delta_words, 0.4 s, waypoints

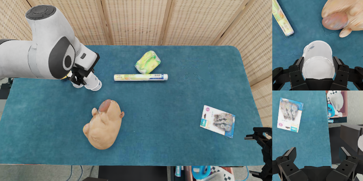R 341 463 -22, 0 100 1, -11 1 -99, 85. L -217 571 295, 2 100 -1, -43 0 -90, 57. Camera 768, 0 93 37, 100 0 0

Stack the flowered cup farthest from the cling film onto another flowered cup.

R right 0 L left 22 down 36 away 44 tipaway 1 cw 1 tipleft 1
